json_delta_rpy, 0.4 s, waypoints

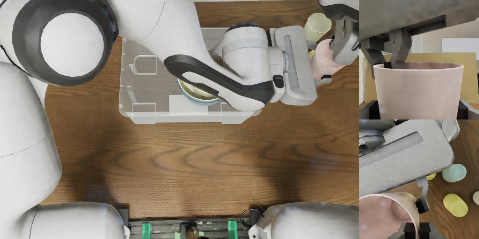R 423 -329 293, -12 4 -99, 94 -31 -13, 4. L 388 -314 252, 4 -100 0, -100 -4 0, 68. Camera 30 38 891, 32 -1 -95, 0 -100 1

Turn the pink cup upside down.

{"right": {"position": {"x": 0.2, "y": 0.0, "z": 10.2}, "grip": 0.68}, "left": {"position": {"x": 1.1, "y": 0.1, "z": 0.0}, "grip": 0.81}}
